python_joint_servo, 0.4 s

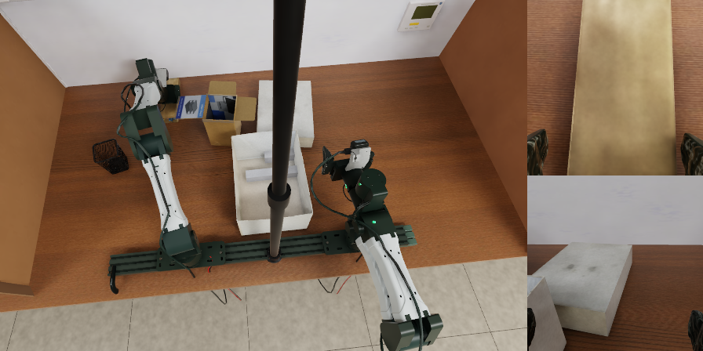R joints 6 0 0 -5 0 4, 240 -217 188, 99 12 -8, 12 -99 -5, 93. L joints 11 152 129 -31 6 9, 635 360 38, 60 1 -80, 1 -100 -1, 84. Camera -190 34 890, 46 -3 -89, -9 -100 -2
right.servo_j([0.112, 0.005, -0.002, -0.086, -0.007, 0.061])
right.gripper.move(0.093)
left.servo_j([0.194, 2.659, 2.258, -0.546, 0.105, 0.161])
left.gripper.move(0.084)

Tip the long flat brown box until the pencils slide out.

left.servo_j([0.188, 2.711, 2.304, -0.535, 0.107, 0.163])
